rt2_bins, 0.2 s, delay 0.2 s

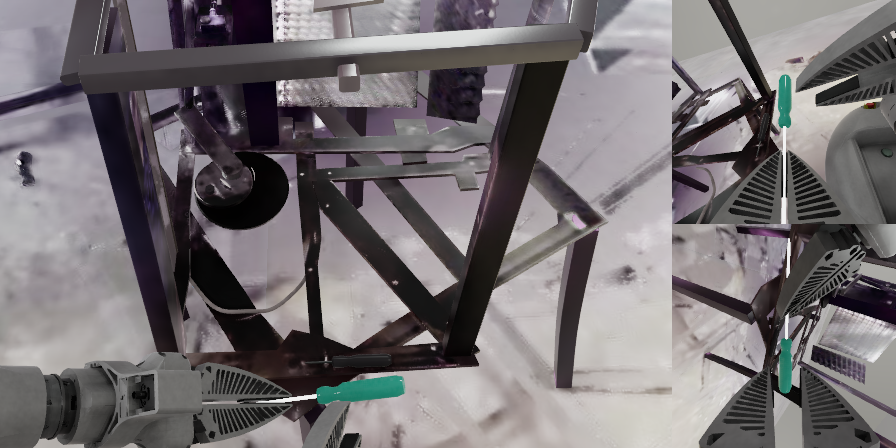R 338 3 654, 87 -27 -41, 48 26 84, 36. L 387 75 607, 24 -78 -59, -96 -8 -28, 4. Camera 52 17 1448, 56 -1 -83, -2 -100 0

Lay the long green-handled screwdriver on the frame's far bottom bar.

0 128 128 128 128 128 128 179 128 128 128 128 128 128 255
